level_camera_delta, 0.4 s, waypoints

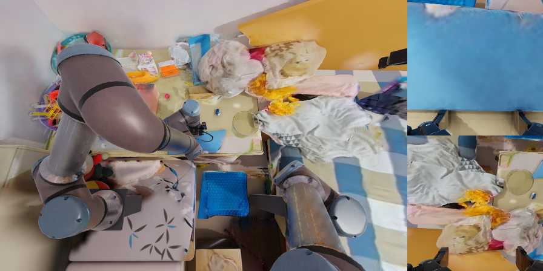R 486 316 301, 0 86 51, -100 3 -3, 87. L -48 939 345, -1 100 0, -99 -1 -12, 88. Camera 942, 1 95 32, 100 -1 0

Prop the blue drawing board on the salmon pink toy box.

L503498468500503500500
